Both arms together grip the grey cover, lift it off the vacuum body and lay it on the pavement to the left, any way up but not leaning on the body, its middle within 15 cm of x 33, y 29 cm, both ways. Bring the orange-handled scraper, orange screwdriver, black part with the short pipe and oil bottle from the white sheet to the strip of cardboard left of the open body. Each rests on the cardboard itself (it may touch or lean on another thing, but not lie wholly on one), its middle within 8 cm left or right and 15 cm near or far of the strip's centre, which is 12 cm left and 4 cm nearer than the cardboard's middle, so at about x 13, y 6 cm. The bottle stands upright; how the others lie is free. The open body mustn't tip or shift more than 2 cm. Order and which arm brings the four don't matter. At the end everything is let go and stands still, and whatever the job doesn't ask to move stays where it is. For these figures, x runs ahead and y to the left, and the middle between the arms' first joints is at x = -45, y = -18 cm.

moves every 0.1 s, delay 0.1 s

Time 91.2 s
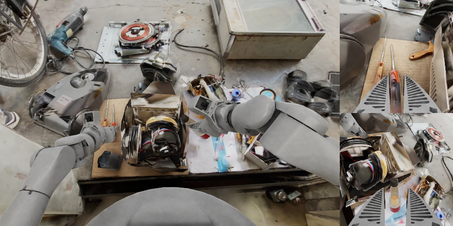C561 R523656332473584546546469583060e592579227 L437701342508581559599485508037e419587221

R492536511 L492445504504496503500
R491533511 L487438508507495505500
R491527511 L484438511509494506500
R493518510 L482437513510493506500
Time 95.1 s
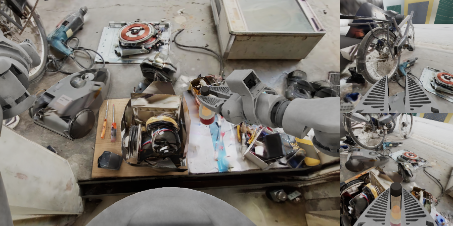C561 R528623337452561564574488566026e599584209 L389603363453543577585500552045e424589220

R464467487502505512490
R445478489502503509490
R436487493503503506490
R430491493503502505490
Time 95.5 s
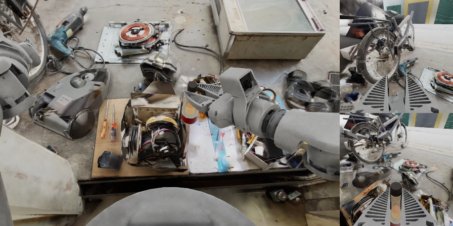C561 R512614332449552568580498561026e589591204 L389603363453543577585500552045e424589220

R432489497503502505490
R432490498502500503490
R433491499502499502490
R434491500502498501490
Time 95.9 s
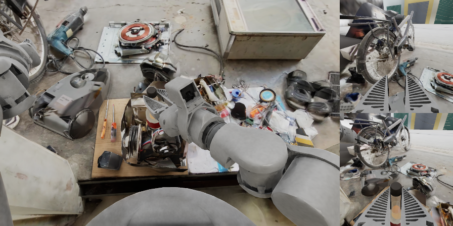C561 R485613328448549569580501560026e571597206 L389603363453543577585500552045e424589220

R433492499502498501490
R433492500502498501490
R433491500502498501490
R433493501502498501490
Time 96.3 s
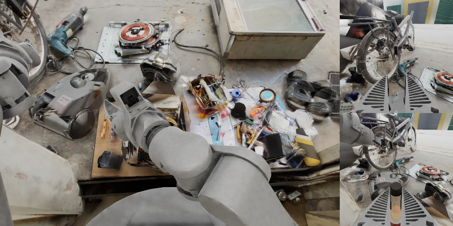C561 R458615326445550568578501563026e554596210 L389603363453543577585500552045e424589220

R433497500502497502490
R441511500501497502490
R450524501501498501490
R465537501
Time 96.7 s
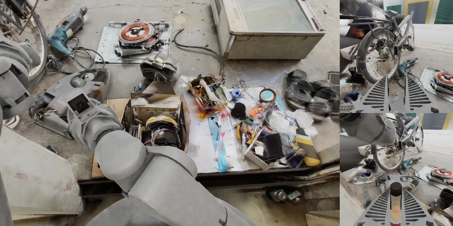C561 R433620324442550565575502566026e541593213 L389603363453543577585500552045e424589220

R477544502501498500490
R489550503
R495550504501499499490
R496544503
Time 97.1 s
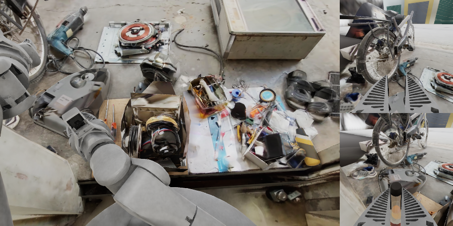C561 R426641323442551563574501567026e537592212 L389603363453543577585500552045e424589220

R495537502501499500490
R495522503
R496511503
R496500503
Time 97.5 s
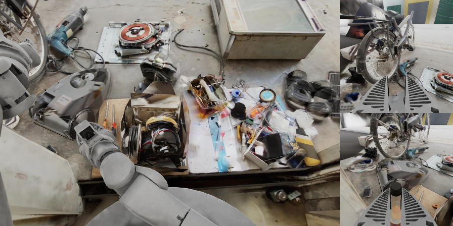C561 R425657323442552563574502567026e534592212 L389603363453543577585500552045e424589220

R496496502
R496493502
R496493502
R496494502
R497494502
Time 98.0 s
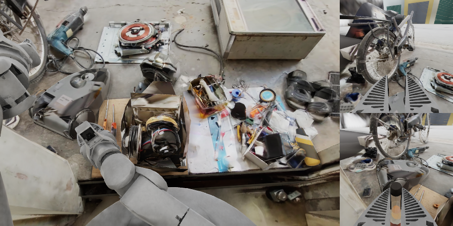C561 R425658324442552563574502567026e533591212 L389603363453543577585500552045e424589220

R498496502
R499497501
hold
hold
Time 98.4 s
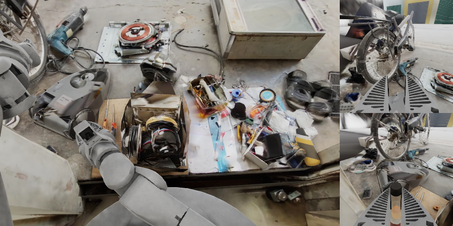C561 R424657324441551563574501568026e533591212 L389603363453543577585500552045e424589220

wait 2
R500507501
R499514501
R499519501
R499519502
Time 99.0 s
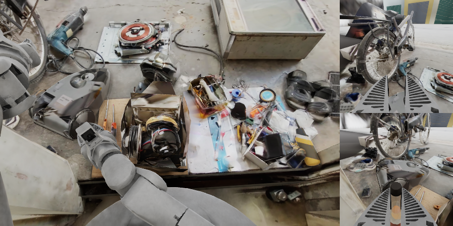C561 R424661324441551563574501568026e532590212 L389603363453543577585500552045e424589220

R500516502
R499511501
R499507500
R499505500
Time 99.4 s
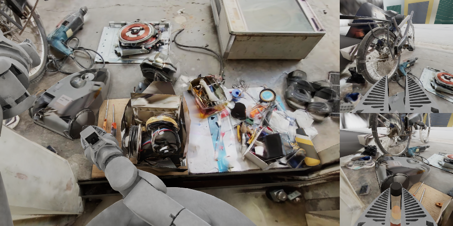C561 R424666325441550563574501568026e529589213 L389603363453543577585500552045e424589220

R500504500500499500534
R501504499499499499534
R502503499499500499529
R501502500500500500506
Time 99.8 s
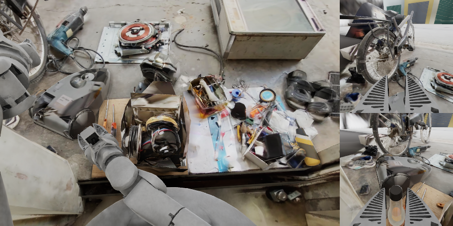C561 R424667325440550563573501568056e528588214 L389603363453543577585500552045e424589220

R502502500
hold
hold
R501502499
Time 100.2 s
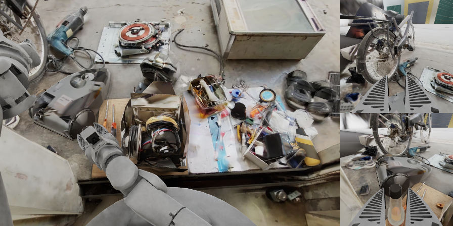C561 R424667325440550563573501568058e529589213 L389603363453543577585500552045e424589220

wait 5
R506495494500500500507
R512490487500500500507
R525483477500500499518
R533476469499501499515
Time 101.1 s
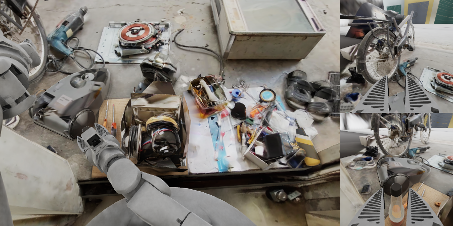C561 R427663321440550563573500569067e535592210 L389603363453543577585500552045e424589220

R536469471499501500529
R535465477499500500523
R530466484499500500526
R525469488499501500517
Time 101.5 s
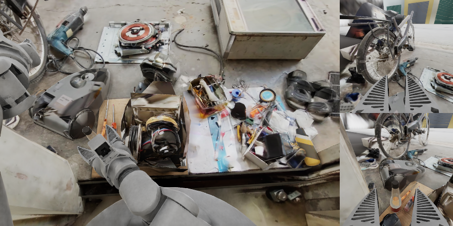C561 R439649311440550563573500569102e552599200 L389603363453543577585500552045e424589220

R517479492500501500514
R511487495500500500507
R506495499
R503498502
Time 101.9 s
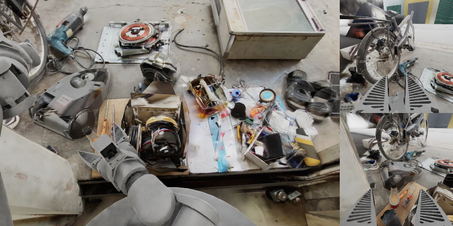C561 R445642308441551563573500569118e557600197 L389603363453543577585500552045e424589220

R501499502
R501499502
R501499502
hold
hold
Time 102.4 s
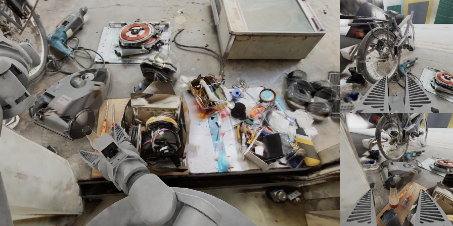C561 R446641308441551563573500569118e558600198 L389603363453543577585500552045e424589220

hold
hold
hold
hold
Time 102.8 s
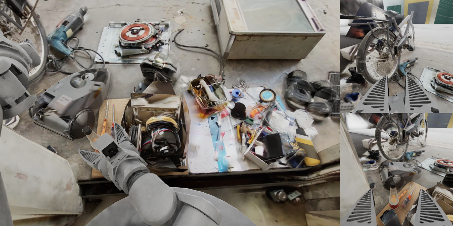C561 R446641308441551563573501569118e558600198 L389603363453543577585500552045e424589220

hold
hold
hold
hold
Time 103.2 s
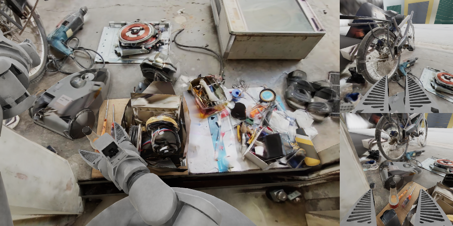C561 R446641308441551563573501569118e558600198 L389603363453543577585500552045e424589220

hold
hold
hold
hold
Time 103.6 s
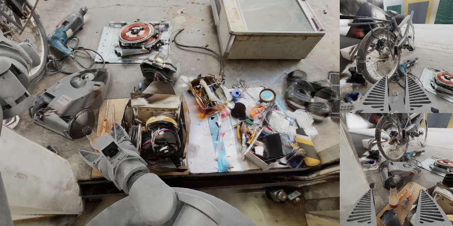C561 R446641308441551563573501569118e558600198 L389603363453543577585500552045e424589220

done
